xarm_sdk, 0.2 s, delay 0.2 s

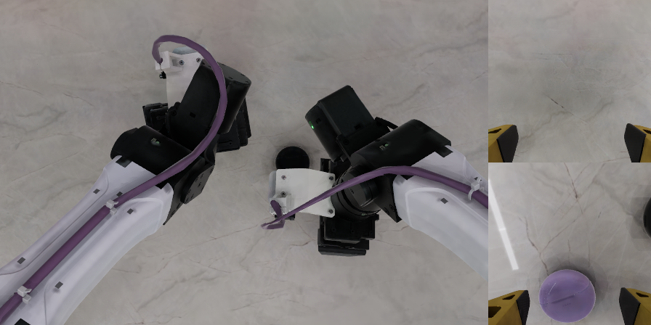R 316 -135 43, 0 13 -99, 99 -16 -2, 65. L 469 28 68, 60 -5 -79, 3 -100 9, 75. Camera 180 -3 780, 28 -3 -96, -10 -100 0
right.set_servo_cartesian([316.2, -134.7, 43.4, -178.7, -7.4, 80.9])
right.set_gripper_position(590)
left.set_servo_cartesian([468.8, 28.4, 68.2, 173.8, -36.9, 5.3])
left.set_gripper_position(688)

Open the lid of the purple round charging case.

right.set_servo_cartesian([306.6, -141.6, 48.5, -177.9, -24.0, 94.6])
right.set_gripper_position(597)
left.set_servo_cartesian([469.0, 28.2, 68.5, 173.7, -36.9, 5.3])
